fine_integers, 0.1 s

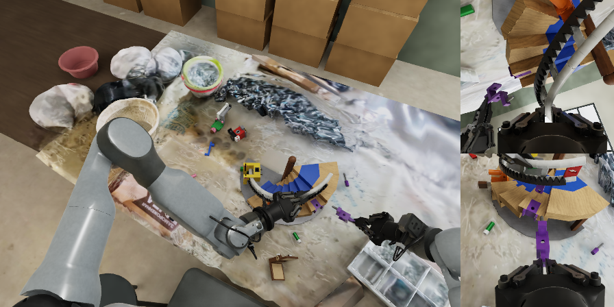R 542 -265 124, 29 47 -83, 96 -19 22, 8. L 541 -106 181, 82 -52 -23, 57 75 33, 12. Camera 135 -39 949, 47 23 -85, 44 -90 0
54232,-26543,12365,-21456,-18779,-8193,778,54066,-10580,18139,7963,16203,-1565,1197

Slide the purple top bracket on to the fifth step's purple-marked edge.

51705,-24285,12122,-22473,-15060,-9172,0,54056,-10593,18134,7969,16201,-1573,0
